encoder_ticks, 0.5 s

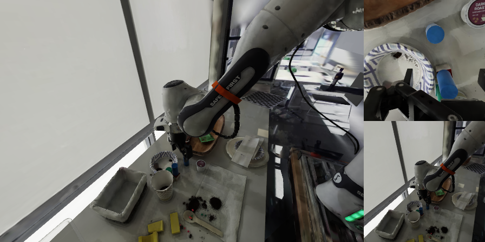R joints 7 26 5 -114 -5 141 -54, 598 136 113, 0 -1 -100, -94 35 -1, 88. Camera 362 467 579, 45 -70 -56, -86 -51 -6
2133,2348,2110,756,1988,3647,1438,88

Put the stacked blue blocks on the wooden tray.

2164,2376,2116,789,1988,3638,1473,88
